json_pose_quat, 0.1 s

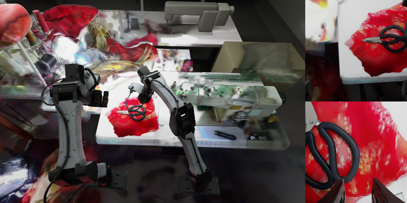R 425 81 110, 11 29 -95, 96 -28 3, 31. L 271 269 315, 49 0 -87, -2 -100 -1, 98. Camera -134 5 917, 56 2 -83, 5 -100 2
{"right": {"position": [0.425, 0.081, 0.110], "rotation": [0.083, -0.790, -0.593, -0.133], "gripper": 0.031}, "left": {"position": [0.271, 0.269, 0.315], "rotation": [0.001, -0.967, 0.012, -0.255], "gripper": 0.098}}

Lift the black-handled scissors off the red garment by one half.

{"right": {"position": [0.425, 0.084, 0.101], "rotation": [0.103, -0.776, -0.611, -0.117], "gripper": 0.030}}
